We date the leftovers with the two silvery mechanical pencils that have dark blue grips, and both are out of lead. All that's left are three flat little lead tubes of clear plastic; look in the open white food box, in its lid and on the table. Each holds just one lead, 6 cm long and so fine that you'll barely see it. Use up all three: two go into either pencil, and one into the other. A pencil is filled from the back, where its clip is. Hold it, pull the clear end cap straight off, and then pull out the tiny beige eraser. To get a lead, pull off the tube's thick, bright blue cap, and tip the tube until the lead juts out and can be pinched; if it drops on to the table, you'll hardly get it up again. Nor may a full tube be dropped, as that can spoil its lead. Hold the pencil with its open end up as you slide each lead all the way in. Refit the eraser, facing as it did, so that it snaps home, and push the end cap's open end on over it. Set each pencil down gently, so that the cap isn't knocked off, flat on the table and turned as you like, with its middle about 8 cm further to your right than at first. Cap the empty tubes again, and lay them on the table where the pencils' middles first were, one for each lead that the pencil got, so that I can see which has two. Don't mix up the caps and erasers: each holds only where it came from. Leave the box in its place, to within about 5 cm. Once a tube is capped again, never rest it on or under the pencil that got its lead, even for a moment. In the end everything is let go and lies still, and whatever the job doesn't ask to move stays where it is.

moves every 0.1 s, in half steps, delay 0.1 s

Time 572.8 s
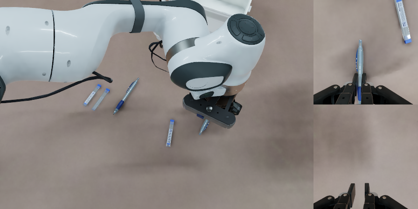C565 R625671355500600500485500599021e637534261 L544698334500600500412500547010e433602298

L496500498
L496500498
L496500498
hold
hold
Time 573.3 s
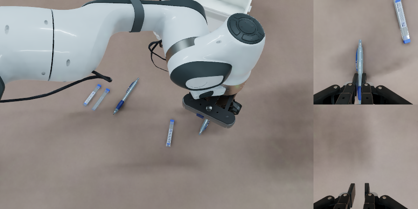C565 R625671355500600500485500599021e637534261 L544698334500600500412500547010e433602298

hold
hold
hold
hold
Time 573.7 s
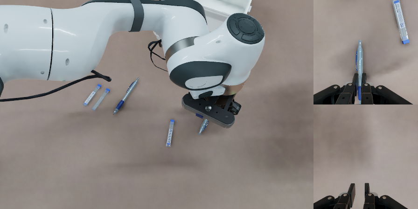C565 R625671355500600500485500599021e637534261 L544698334499600500412499547010e433602298

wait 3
L503502500502500499491
L503502500502500499491
L503502500502500499491
L503502500502500499492
L503502500502500499492
L501502502502500499492
hold
